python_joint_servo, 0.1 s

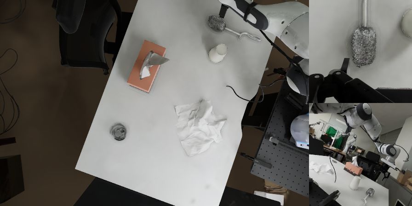R joints -17 57 -25 -62 24 102 -45, 605 -369 182, -18 13 -97, -2 99 14, 88. Camera 708 237 1269, 2 -5 -100, -91 -41 0
arm.servo_j([-0.293, 0.998, -0.441, -1.090, 0.426, 1.777, -0.777])
arm.gripper.move(0.088)

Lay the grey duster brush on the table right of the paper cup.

finish()
